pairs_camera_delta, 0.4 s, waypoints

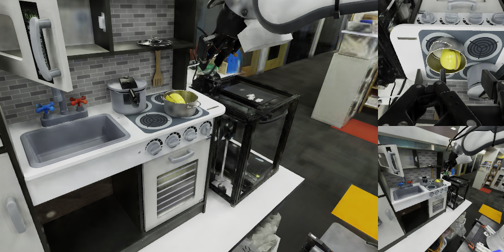R 57 -163 638, -32 50 80, -80 31 -51, 50. Camera 381, 6 -87 -49

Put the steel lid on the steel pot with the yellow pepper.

position x=-100 y=-150 z=+57 rotation rx=+16.4 ry=-11.1 rz=+13.2 grip=+1
